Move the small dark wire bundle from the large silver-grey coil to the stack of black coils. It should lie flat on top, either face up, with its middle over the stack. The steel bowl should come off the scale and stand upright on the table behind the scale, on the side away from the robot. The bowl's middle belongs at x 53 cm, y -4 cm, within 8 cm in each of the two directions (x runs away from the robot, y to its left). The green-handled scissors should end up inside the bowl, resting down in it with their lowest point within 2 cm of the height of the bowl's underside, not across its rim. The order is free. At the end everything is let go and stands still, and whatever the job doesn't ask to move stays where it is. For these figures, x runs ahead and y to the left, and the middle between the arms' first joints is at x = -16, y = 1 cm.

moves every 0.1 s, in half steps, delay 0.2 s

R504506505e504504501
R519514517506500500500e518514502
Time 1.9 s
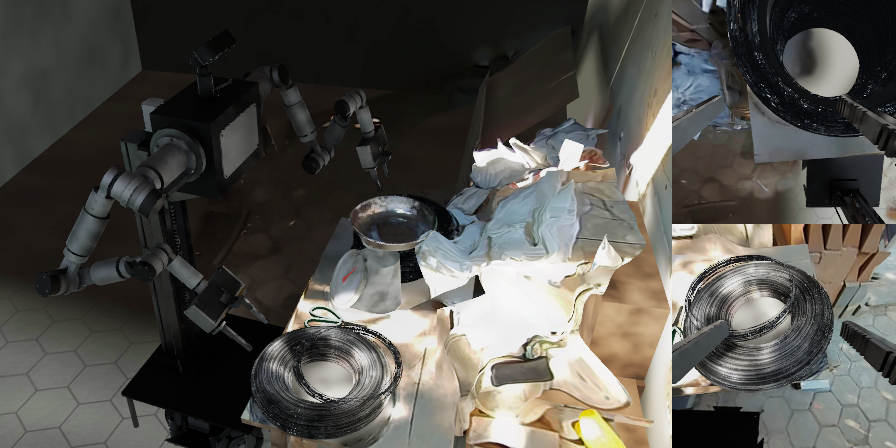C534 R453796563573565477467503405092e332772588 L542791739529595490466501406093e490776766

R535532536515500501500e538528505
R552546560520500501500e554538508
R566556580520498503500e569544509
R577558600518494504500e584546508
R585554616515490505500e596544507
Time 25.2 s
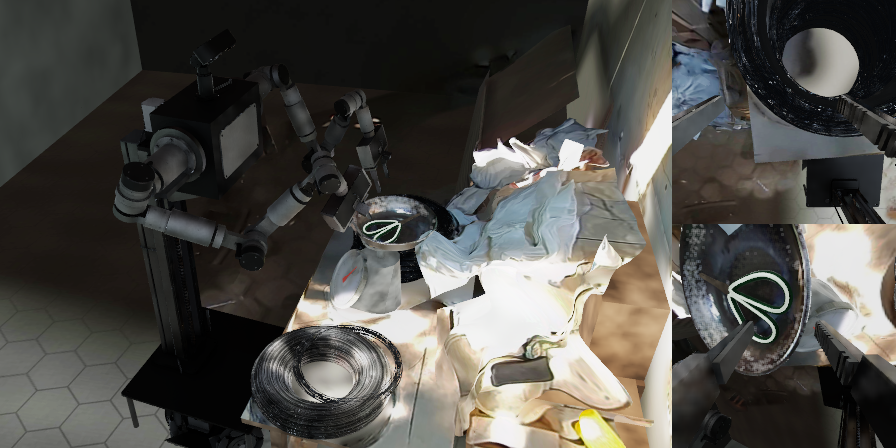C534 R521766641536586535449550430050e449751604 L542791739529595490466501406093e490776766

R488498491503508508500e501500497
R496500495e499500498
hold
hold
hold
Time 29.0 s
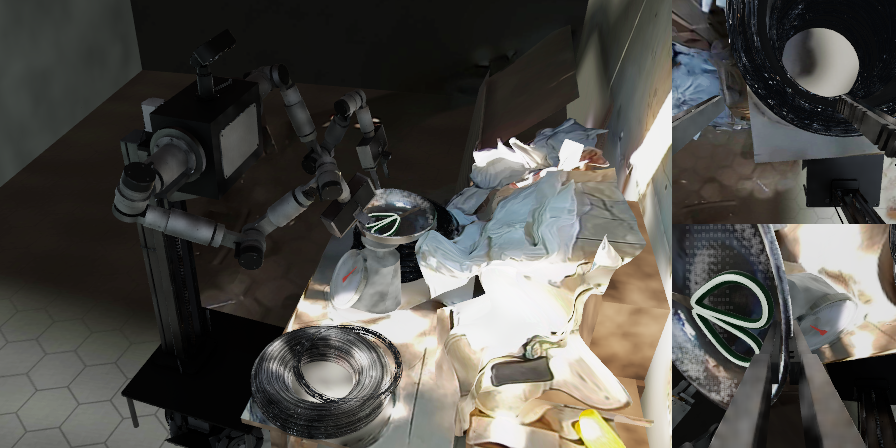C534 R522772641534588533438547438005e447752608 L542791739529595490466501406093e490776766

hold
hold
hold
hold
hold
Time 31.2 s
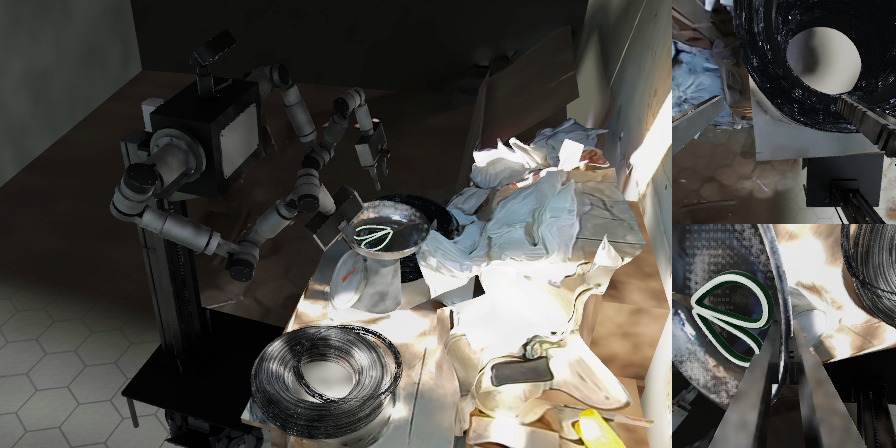C534 R513772625537588530432548444005e443759604 L541790742529595490466501406093e490776767

R487500477 L499500504
R489502476502504499495 L498498505
R489502474502504499495 L498500505
R487502475500504500495 L498500505
R487500475500506500495 L498500505
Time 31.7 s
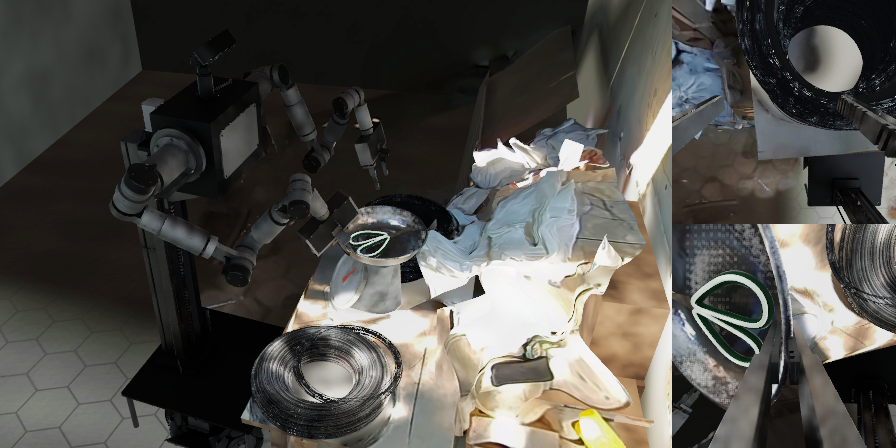C534 R510772619539587530431549447005e442761602 L540790743529595490466501406093e490776769

R487500475 L499500504
R486502473500504500495 L499500504
R487502477 L498500505
R487502477500504500495 L498500505
R489502476 L498500505
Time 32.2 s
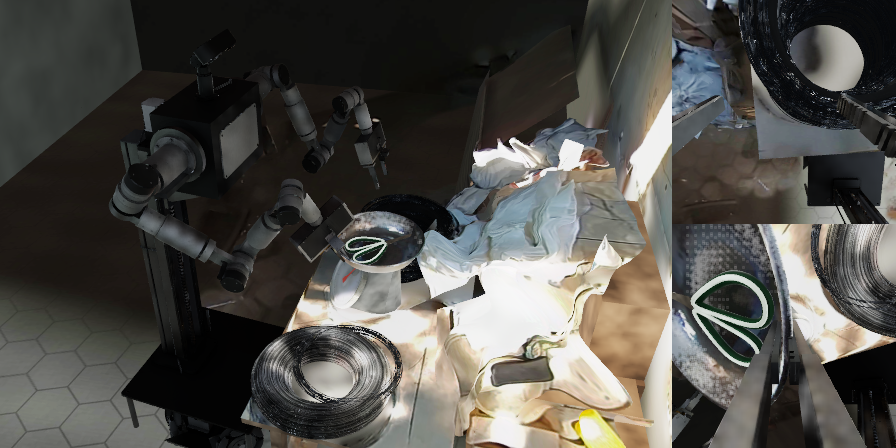C534 R507772612540587528429549450005e440763598 L540790744529595490466501406093e490776770

R489502474500504500495 L498500505
R486502473500506500495 L498500505e504498516
R487502475 L498500505e504498516
R487502475500504500495 L499498504
R487502475500506500495 L499498503
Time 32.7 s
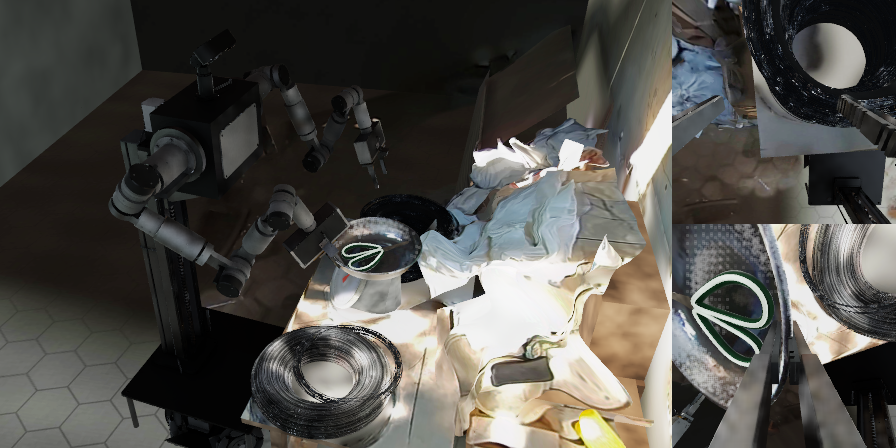C534 R504772606541587527427549453005e439764595 L540790745529595490466501406093e489776771

R489502476 L497500503
R492508477500504500495 L498500505
R492514477500506500495 L499500504
R492516477500506500495 L498500505
R492516477500506500495 L498500505
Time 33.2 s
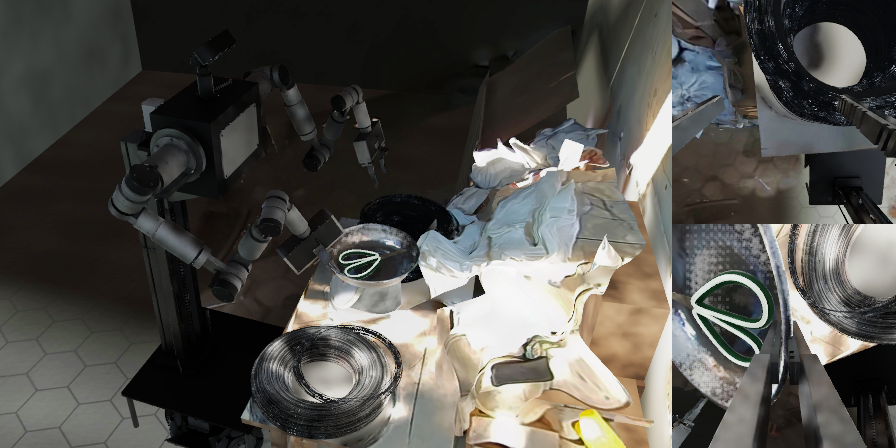C534 R501774599543587525425549456005e437766592 L539790746529595490466501406093e489776772

R494514477500506500495 L498500505
R494514477500506500495 L498500505e502498516
R492516477500506500495 L498500505e502496516
R493514481 L499500504
R500518487500504500495 L499498504
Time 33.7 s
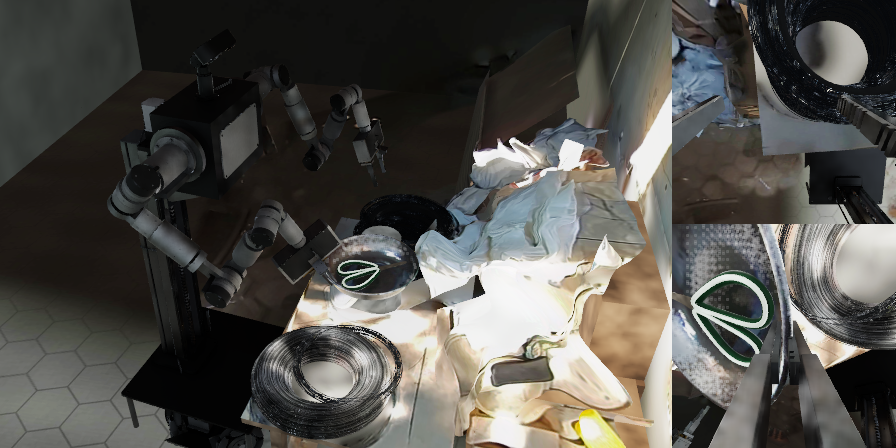C534 R499778593544587523423550460005e434769591 L539790747529595490466501406093e489775774

R503524490500506500495 L498498505
R501528491501508502495 L498500505
R503526490500508500495 L499500504
R503526490 L499500504
R503528490500506500495 L498500505
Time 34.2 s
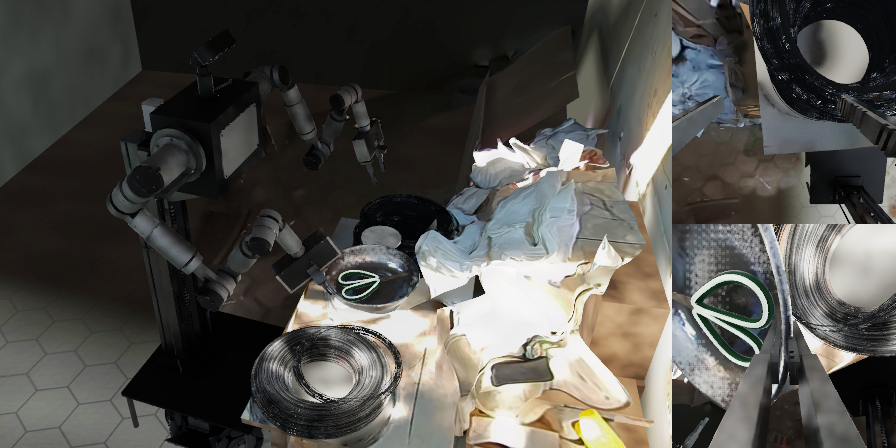C534 R499783590545587520421550464005e429772591 L539790748529595490466501406093e489775775

R503528490500506500495 L498500505
R502524493500506500495 L497500503e502498516
R502524495 L498500505e502496518
R505526496501504502495 L498500505
R505528496501506502495 L499500504
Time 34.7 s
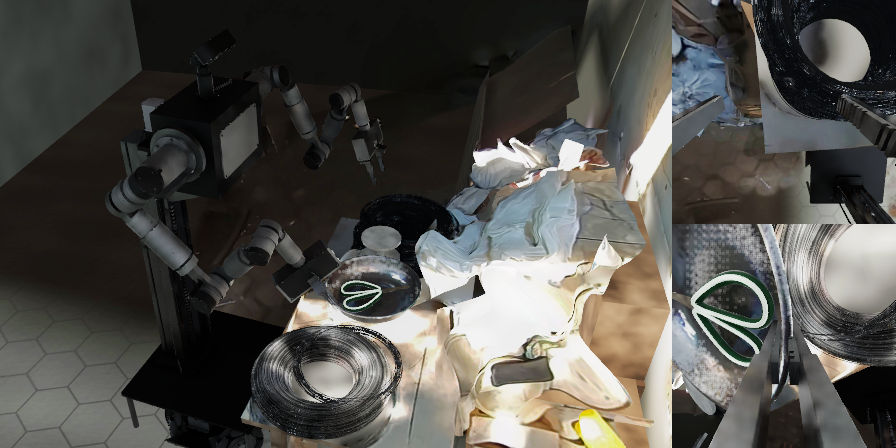C534 R500790588547587518419550468005e425776592 L538790749529595490466501406093e489775777

R505528496500506500495 L499500504
R505528496500506500495 L498500505
R505528496 L498498505
R507528495500504500495 L498498505
R505526496500506500495 L499500504
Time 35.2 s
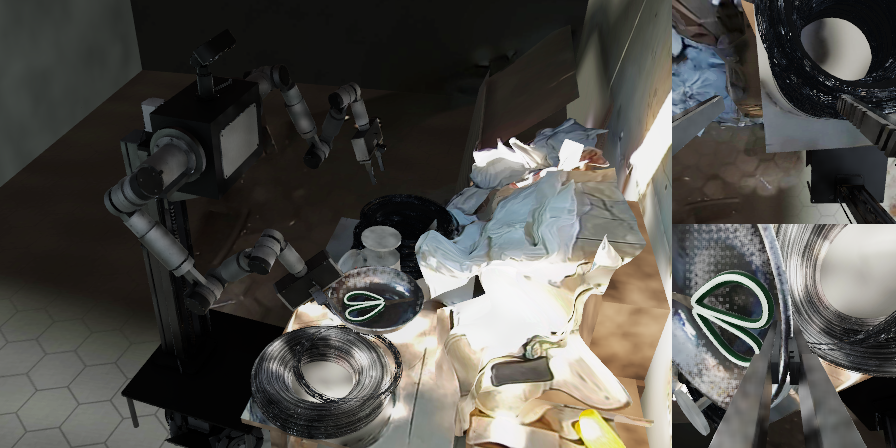C534 R502797586547587516418550473005e421778594 L538789750529595490466501406093e489775779

R506526498 L499500503e500496517
R506526500500504500495 L497500503e500496517
R508526497500506500495 L498500505
R508528499500506500495 L498500505
R508528499500506500495 L498500505
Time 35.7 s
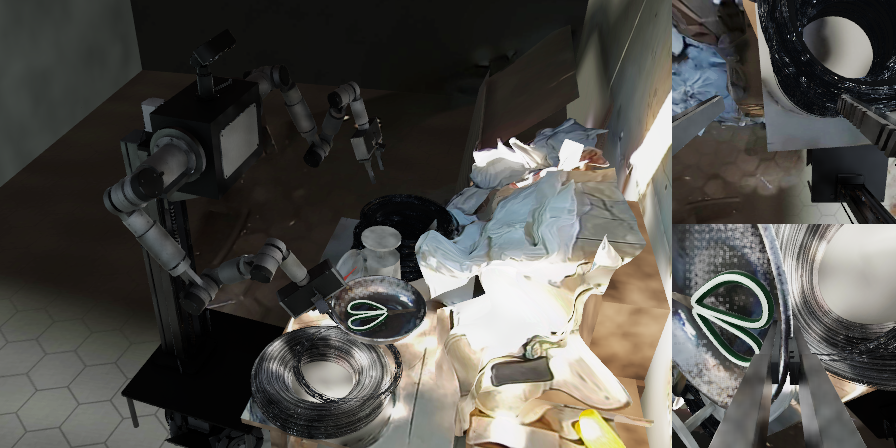C534 R503804585548587513417550476005e417780596 L537789751529595490466501406093e489775781

R508528499500506500495 L498500505
R508528499500506500495 L499498504
R506524500 L499500504
R510518505500504500495 L498500505e499496515
R516516509500506500495 L498500505e500496517
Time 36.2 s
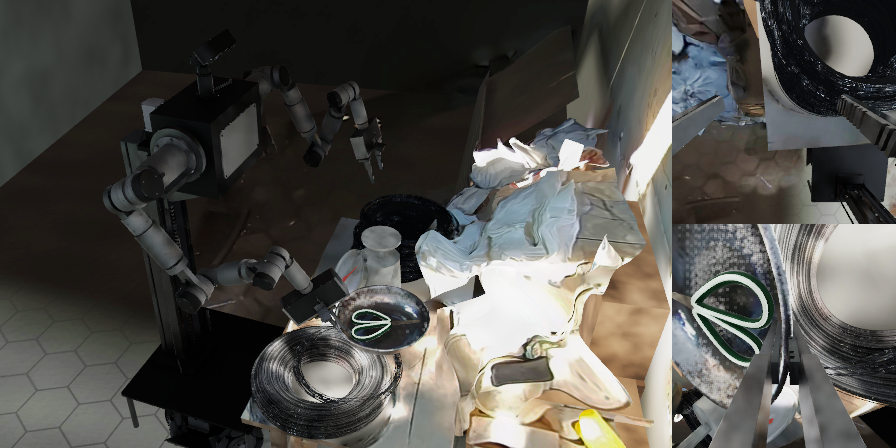C534 R506811585549587511415550480005e414781599 L537789752529595490466501406093e489775782

R519516512 L498500505
R519518512501504502495 L499498504
R520518514 L498498505
R520516514500504500495 L498500505
R519516512500506500495 L498500505
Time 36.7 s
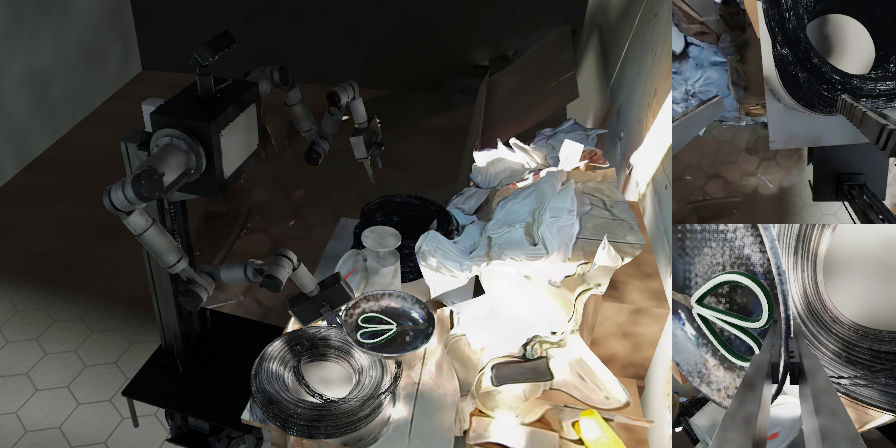C534 R510816587548587509414549484005e414781601 L537789753529595490466501406093e489774784

R514512510 L499500504
R516508513 L499500504e500496517
R519506517500502500495 L498500505e501496519
R522504520499504498495 L498500505
R522504520 L498500505
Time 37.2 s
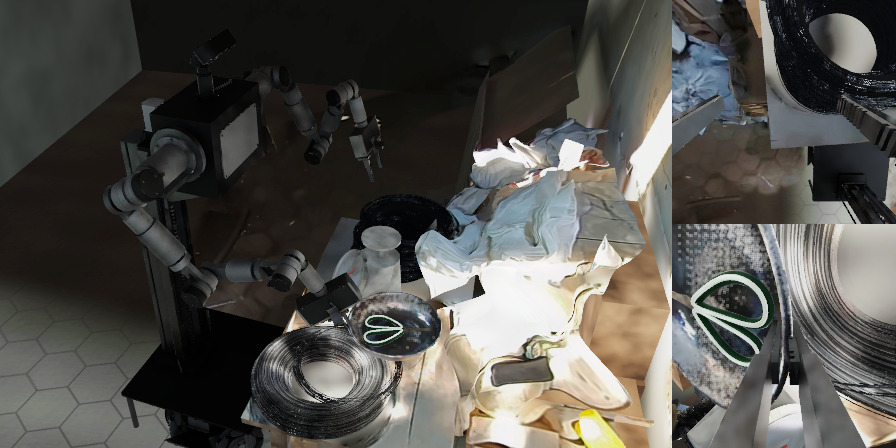C534 R515819591548587507414549487005e416780604 L536789754529595490466501406092e488774786

R522504520500502500495 L498500505
R521504518500504500495 L498498505
R521502518 L499498504
R519502517500502500495 L499500503
R519504517 L497500503
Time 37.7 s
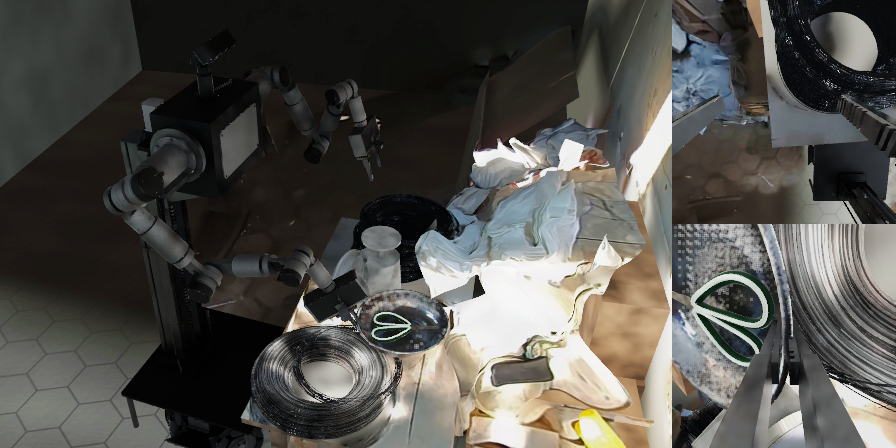C534 R520820595549587505414550489005e418778607 L536789755529595490466501406093e488774787

R521506518500504500495 L498500505e500496517
R521506518 L498500505e499494520
R521504518 L498500505
R521504518500502500495 L499500504
R522504520500504500495 L499500504
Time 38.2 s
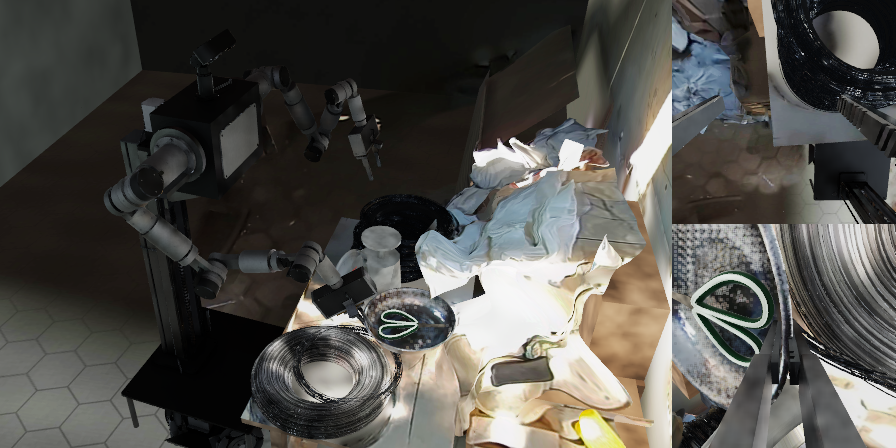C534 R526822600549587504414549491005e422776609 L535789756529595490466501406092e488773789

R521506518 L498498505
R518504515500502500495 L498498505
R518508515 L498500505
R521512516 L498500505
R520512514 L499500504
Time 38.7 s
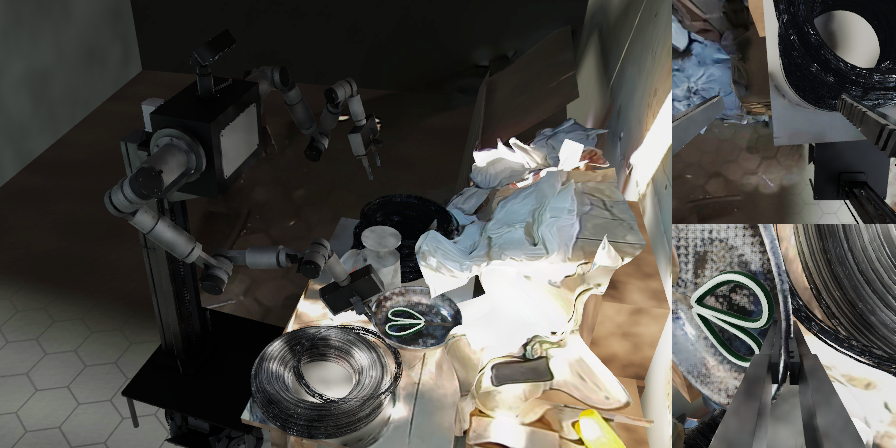C534 R531823604549587503413549494005e425774610 L535789757529595490466501406092e488773790

R522512513 L499500504e499494515
R522514513500502500495 L498500505e498494518
R520512514 L498500505
R520512514 L498500505
R519512512 L497498503
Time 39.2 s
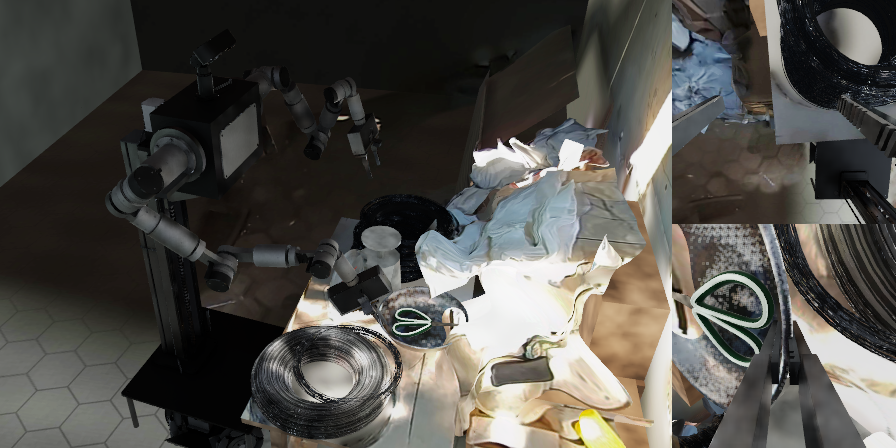C534 R536827608549587503413549494005e428771610 L535789758529595490466501406092e487772793

R516516509 L497498503
R514520508 L499500504
R513524506 L498500507
R512524504 L498500505
R513524506500502500495 L498500505
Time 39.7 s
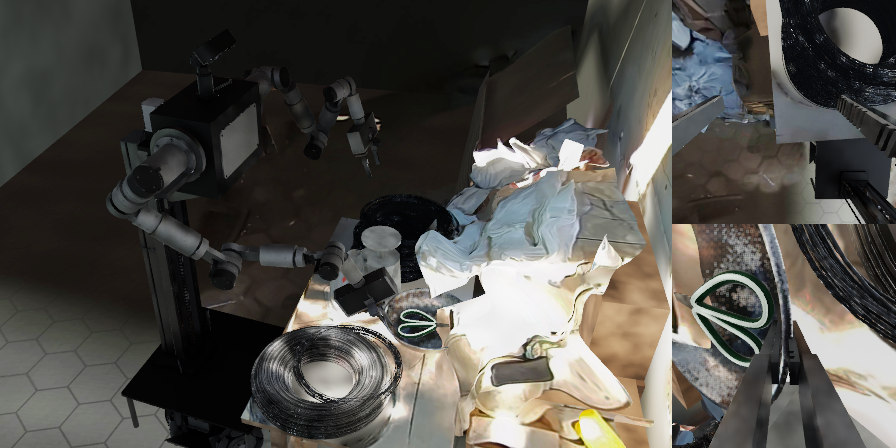C534 R540832611549587503413549494005e431769610 L534788759529595490466501406092e487772793

R513524506 L498500505e498496513
R513522506 L498500505e499494515
R507518502 L497498510
R502514499 L495498515
R500514500 L494498517
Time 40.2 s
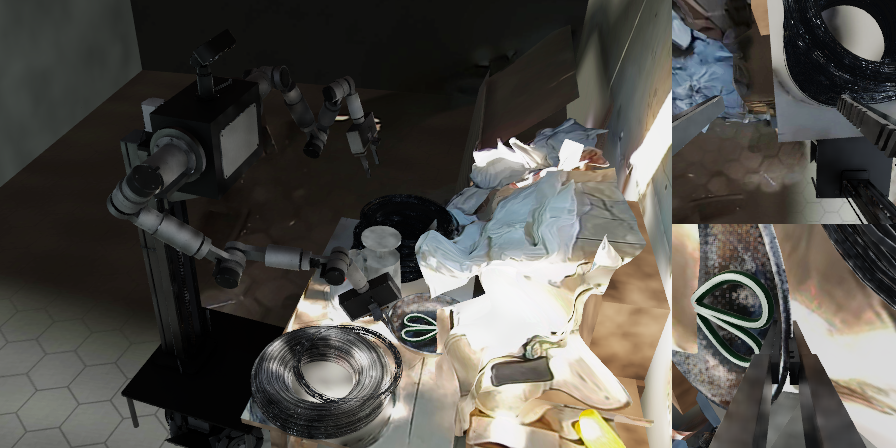C534 R543838613549587502413549495005e434767609 L534788760529595490466501406092e486772795

R500514500 L494498517
R500508500500500500521 L497500510
R499500498500500500521
R499500498500500500514
hold
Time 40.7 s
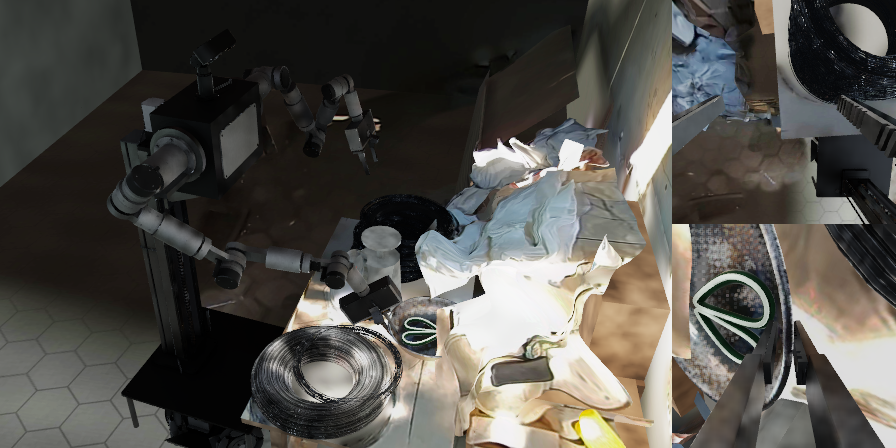C534 R544840613550587502414550495018e434767608 L533788764529595490467500406093e484772797

hold
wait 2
R494490500 L500494500
R490478502 L500488500
R489476500 L500486500
R489476500 L500488500
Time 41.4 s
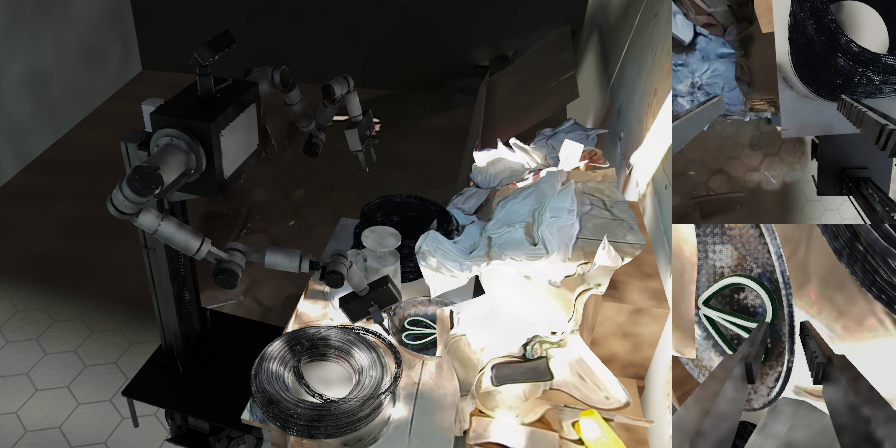C534 R544839612550586502414550495026e434767608 L532788764528596491466501406092e484772797

R487476500 L500488500e511486513
R487474500 L500488500e511484517
R489474500 L500486500
R492478501 L502488499
R494478502500500500508 L502486499
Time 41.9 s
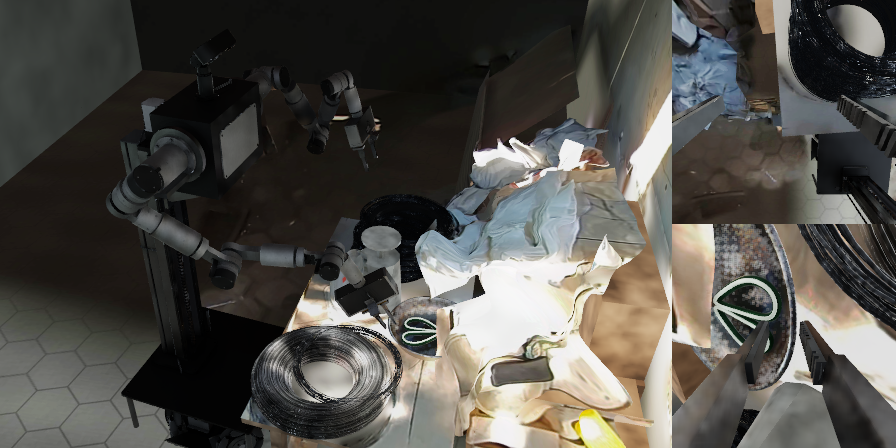C534 R541831612550586502414550496026e431769611 L532784764528595491466501406092e488769799

R498474501498500501508 L500484500
R500472500 L500482500e514478520
R502472499 L500482500e514474527
R500472500 L501482502
R500472500 L500482500
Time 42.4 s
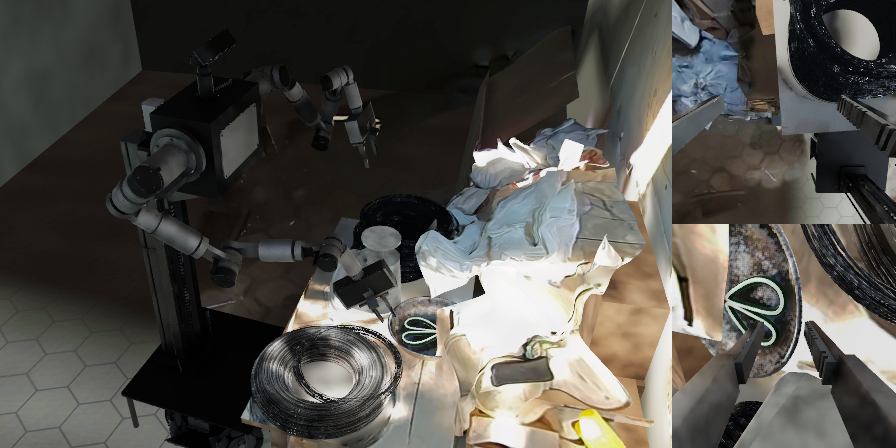C534 R539825612550587502413550495033e431769612 L532780764528595491466501406092e491765800

R500472500 L500482500
R500474500 L500484500e511474524
R501486502 L502492499e503478526
hold
hold
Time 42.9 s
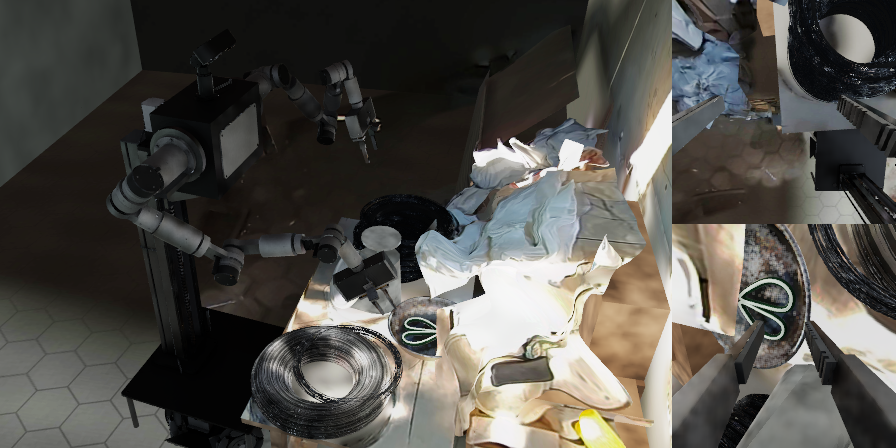C534 R540818612550587502413550495033e432767613 L532776764528595491466501406092e495761803

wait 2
R499500498e498502501
R494502494503498501500e497502499
R487502488507496502500e495504498
R481500482510494503500e493506498
R473500474510492503500e492506496
R469500467511490500500e490508497
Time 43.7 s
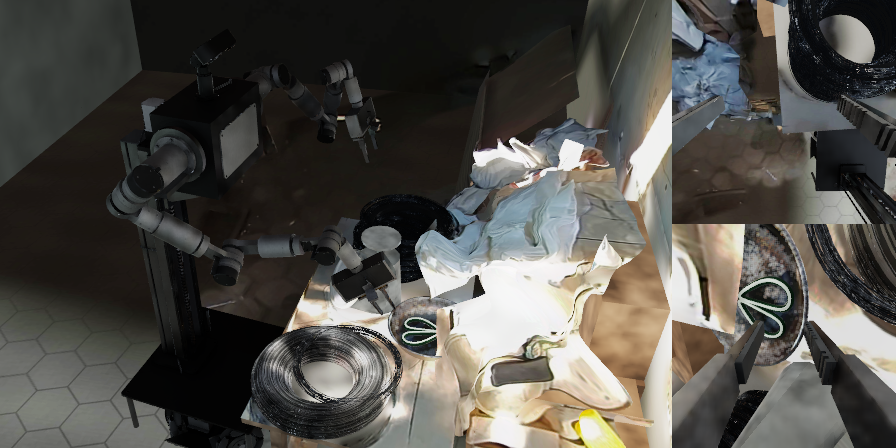C534 R538818611549587506413549494033e432768613 L532776764528595491466501406092e495760804

R462502461511490500500e488510496
R456502454513490500500e489510493
R451502448514488497500e489510493
R445504441513488495500e486510492
R437504438512488491500e485512493
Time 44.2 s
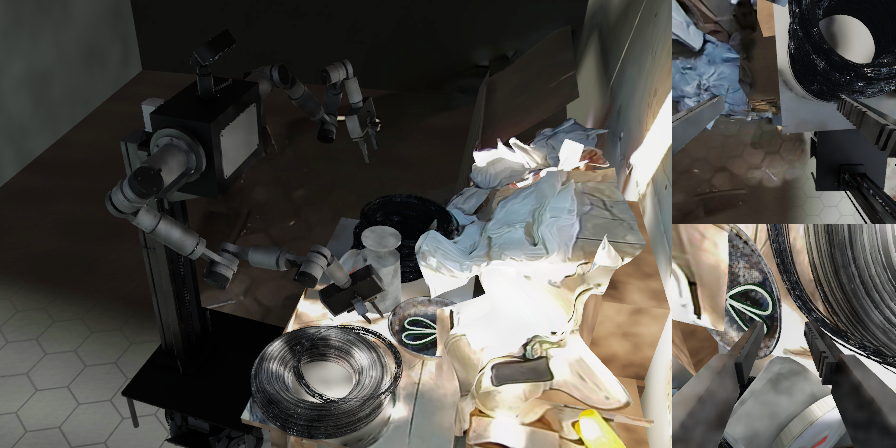C534 R528817601548586520414550490033e429770611 L532776764528595491466501406092e495760804

R432504435509490488500e483514494
R427506433506492487500e482514492
R422508433504492488500e483512489
R418508434502492487500e483512489
R417508437498494484500e481512490
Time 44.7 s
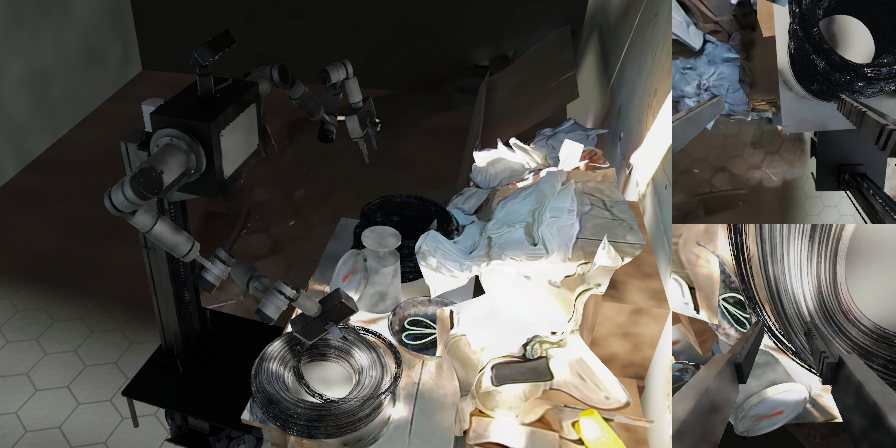C534 R513818586552579531420558485033e425773610 L532776764528595491466501406092e495760804

R417508441496494484500e481512490
R417508447493496488500e483512489
R421504452491498488500e482510492
R428504460492498490500e485510493
R437504468493498492500e486508492
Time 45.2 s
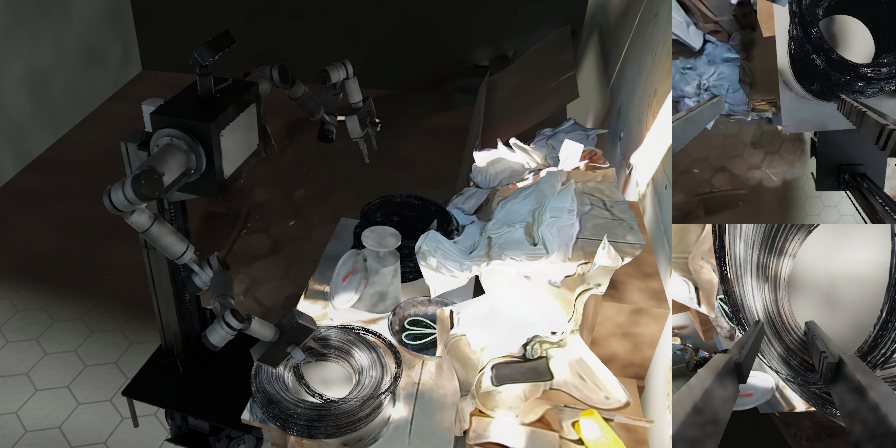C534 R489820569561572533431569478033e420776607 L532776764528595491466501406092e495760804

R449504476494498494500e489506493
R462502482494498496500e492504496
R477502489e495502498
R492500496e498502501
hold
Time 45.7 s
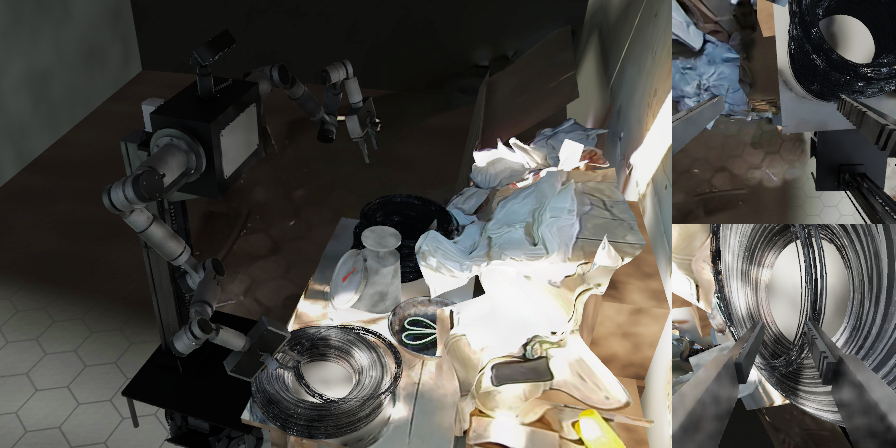C534 R476821562565570530436572472033e417778606 L532776764528595491466501406092e495760804

hold
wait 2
R503512501498500501523
R507524502497500503523
R508528504498500505513
R508526504
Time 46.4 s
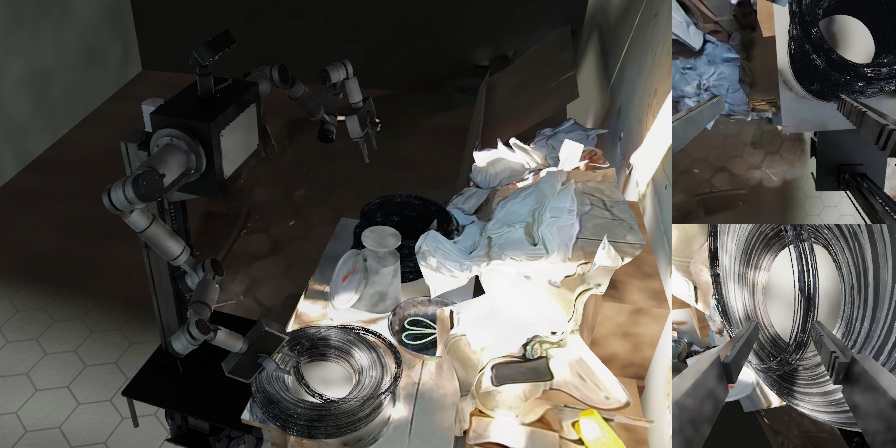C534 R475822561565570529436571471049e417778606 L532776764528595491466501406092e495760804

R510526505499500503500
R510528505498502505500
R508528504498502505500
R503516503
R508514504
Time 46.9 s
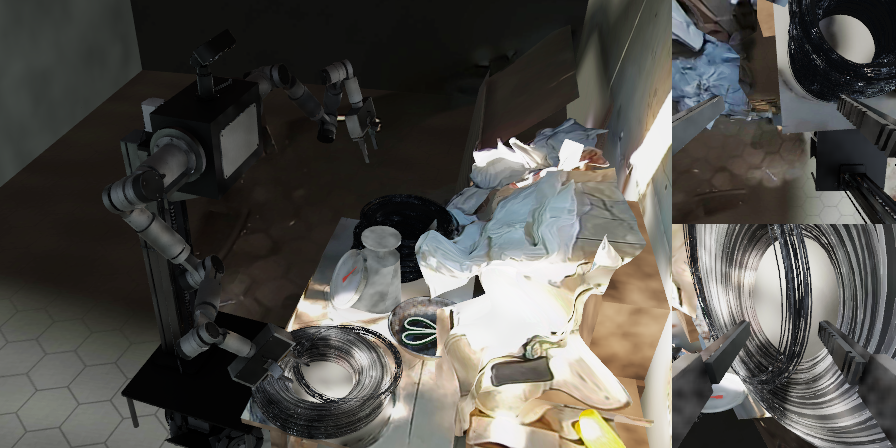C534 R478829562562573527433568470056e417778609 L532776764528595491466501406092e495760804

R515518507
R515520507
R515520507
R517520506
R515520507
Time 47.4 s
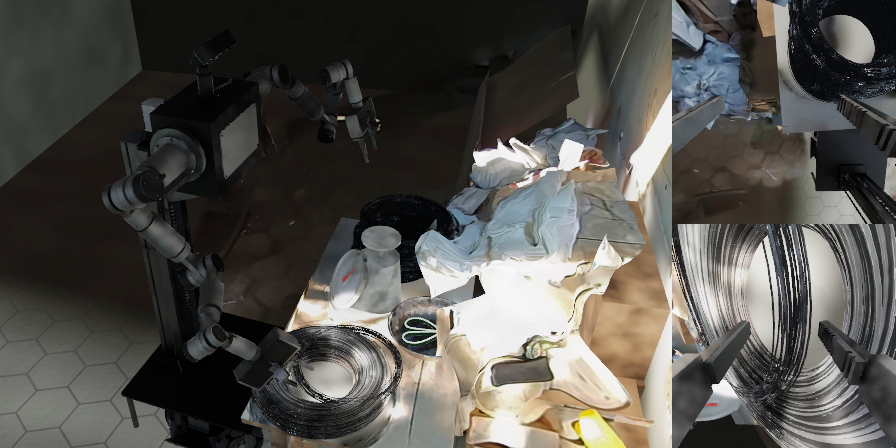C534 R481834564562574527432567471056e417777610 L532776764528595491466501406092e495760804

R508510505500500500460
R503502501500500500460
R500500500500500500460
R500500500500500500467
R500500500500500500480
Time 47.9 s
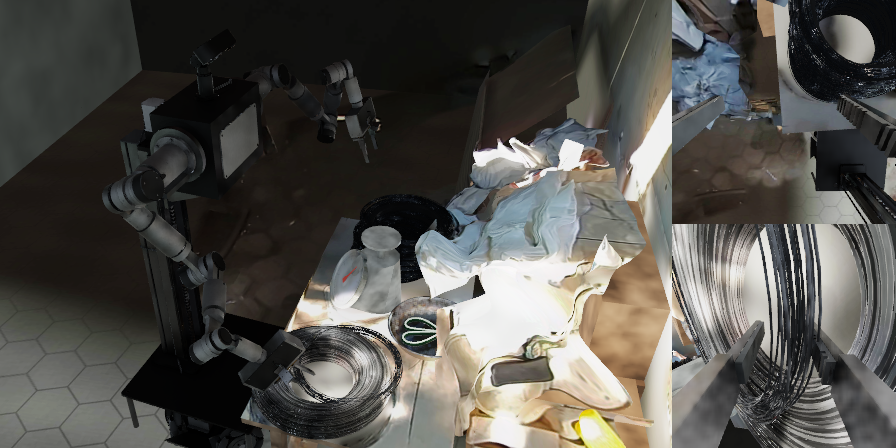C534 R483837565561574527432567470027e417777611 L532776764528595491466501406092e495760804

R500500500500500500487
R500500500500500500487
R500500500500500500488
R500488500501500497490
R502476499502500495490
R502470499504500492490
R502470499503500490490
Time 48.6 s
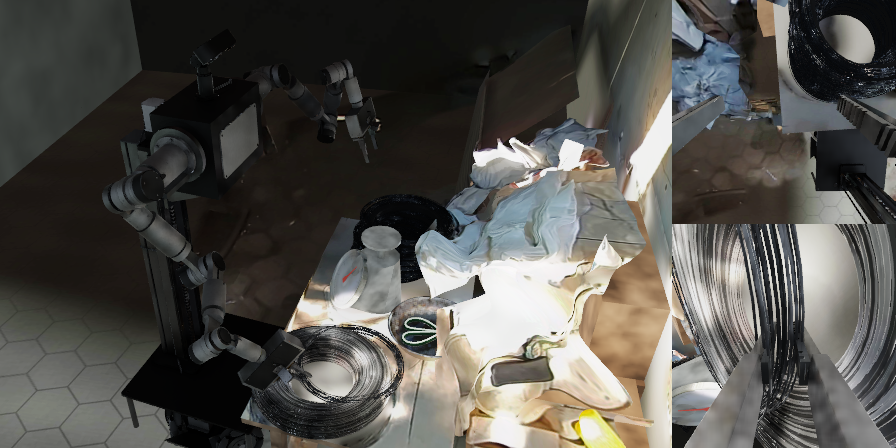C534 R483836566562573528433568470013e417777611 L532776764528595491466501406092e495760804

R500472500504500492490
R500472500504500492490
R502474499504500492490
R502474499504500492490
R503472501503500490490
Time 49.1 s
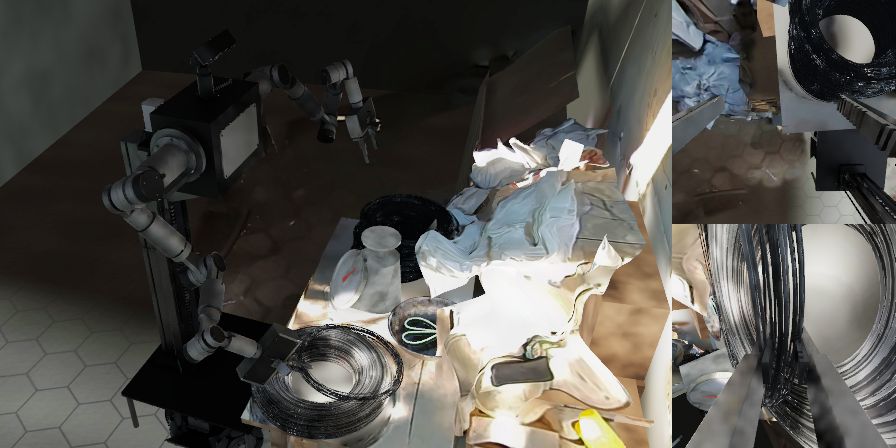C534 R483828566567568530438574473013e418777610 L532776764528595491466501406092e495760804

R503470501505500490490
R503470501505500490490
R502470499503500490490
R502472499503500490490
R503472501505500490490
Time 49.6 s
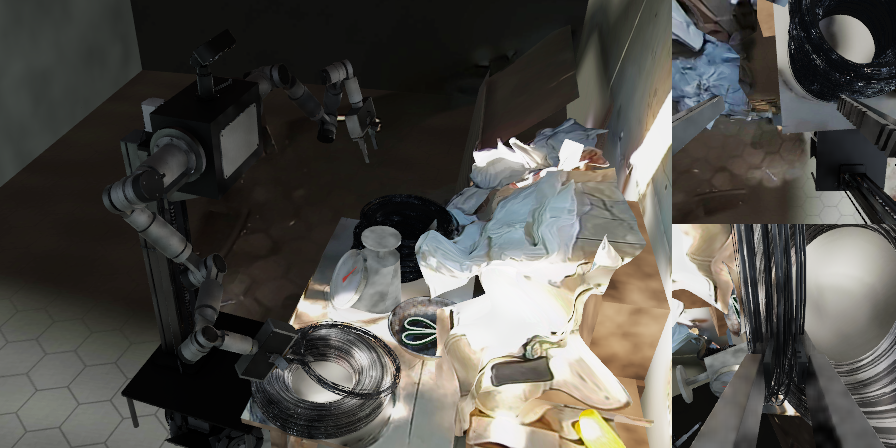C534 R484821566573560533445580476011e418777609 L532776764528595491466501406092e495760804

R501470502505500490490
R502470499505500490490
R502472499505500490491
R501472497503500490491
R502470499503500490492
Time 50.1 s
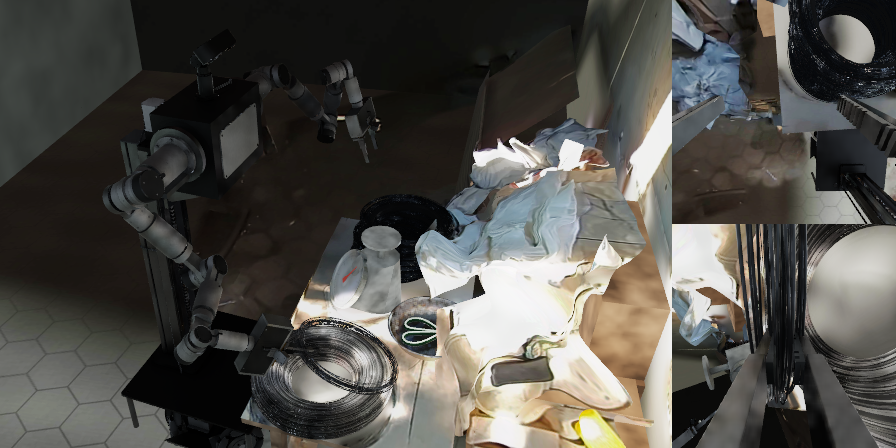C534 R485813567578552536452586480009e419777608 L532776764528595491466501406092e495760804

R503482501502500495492
R500494500
hold
hold
hold
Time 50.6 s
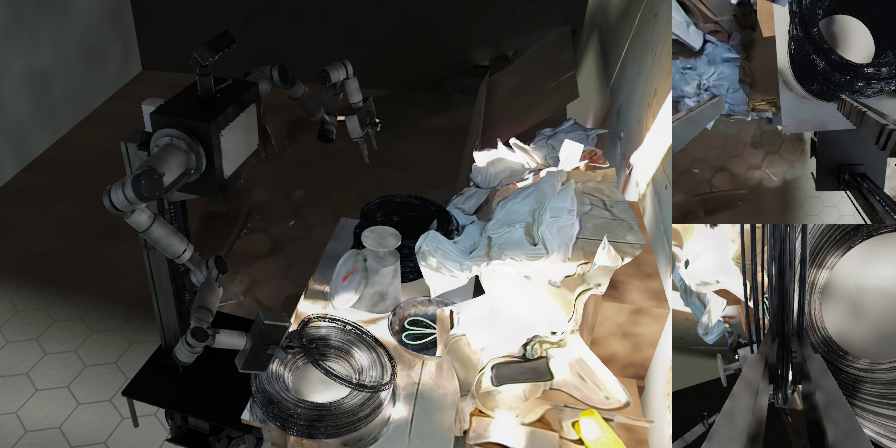C534 R486808566581547536457588482008e420776607 L532776764528595491466501406092e495760804

R503486501499500498493e504498499
R511448507501498496493e516490498
R520400514502498493493e535480496
R500500500500500500493
R500500500500500500492
R500478506
R506478504
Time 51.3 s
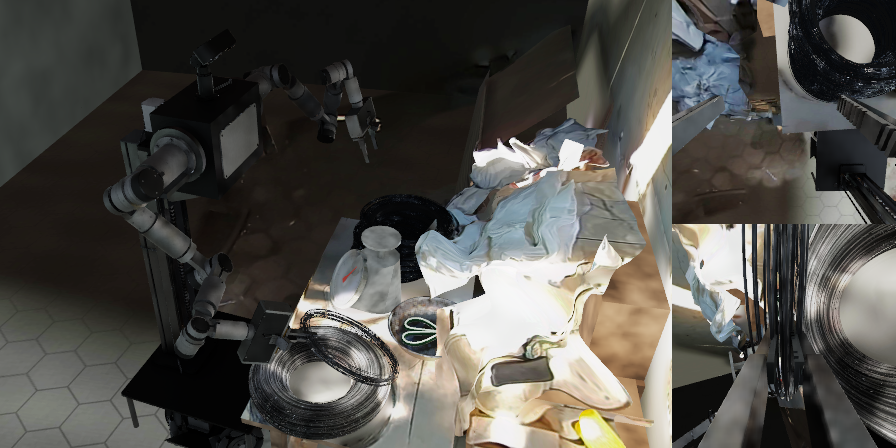C534 R487801567581546536458589482009e423775607 L532776764528595491466501406092e495760804

hold
hold
hold
R508490504501500497492
R515480505501498496492
R518476508502498495492
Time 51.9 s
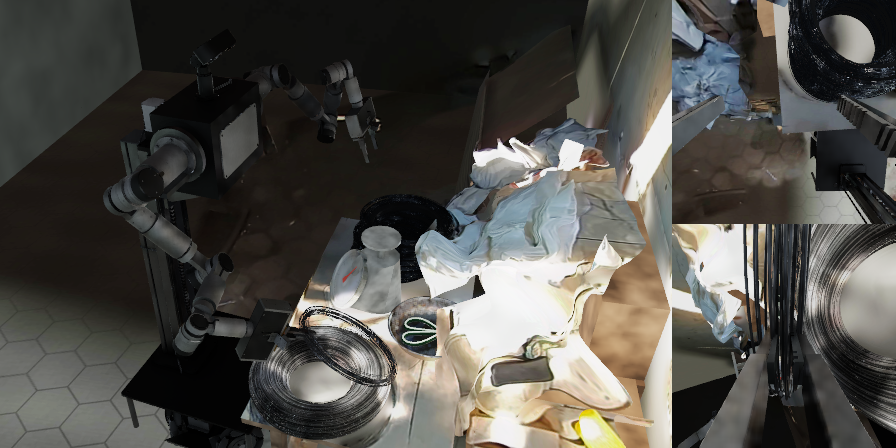C534 R487798567581545536458589483008e423774606 L532776764528595491466501406092e495760804

R510486505
R508484504
R508478505501500496492
R511472507502500493492
R512472504
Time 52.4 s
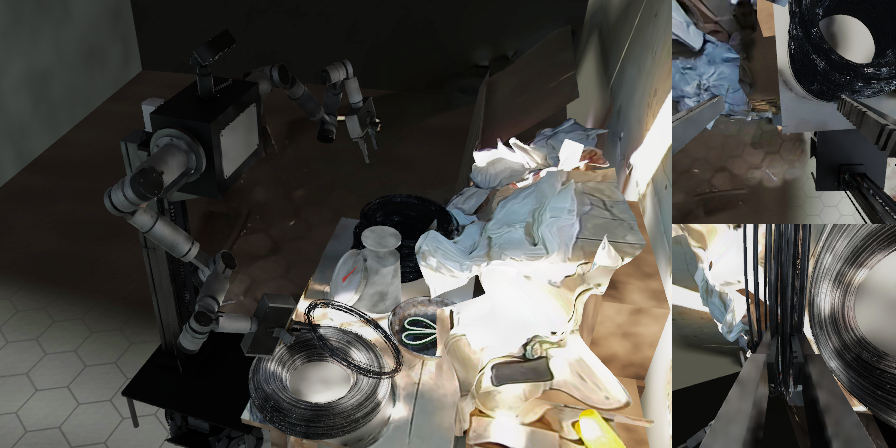C534 R490793569582542538461591484008e426773607 L532776764528595491466501406092e495760804

R507484502
R503484501
R501476502501500497492
R503470501
R503470501
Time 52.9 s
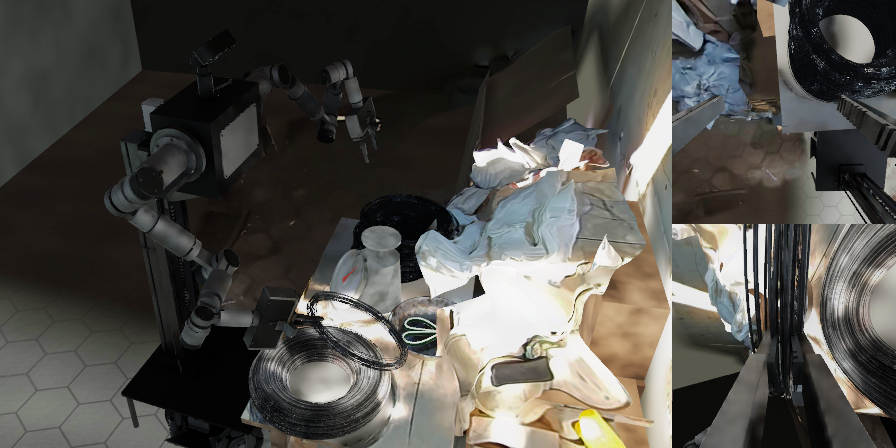C534 R492788569584540538463592485008e428771607 L532776764528595491466501406092e495760804

R503470501
R502476499501500497492
R500488500
hold
hold
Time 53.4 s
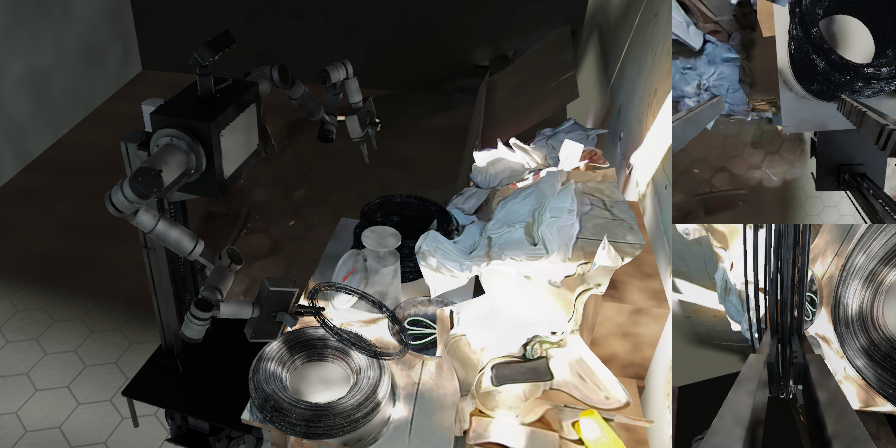C534 R493781570584538538465592486008e430770606 L532776764528595491466501406092e495760804

hold
hold
R499484504e504496499
R499446515e516486498
R494400530499498498492e531474497
R485372546501500496492e540464498
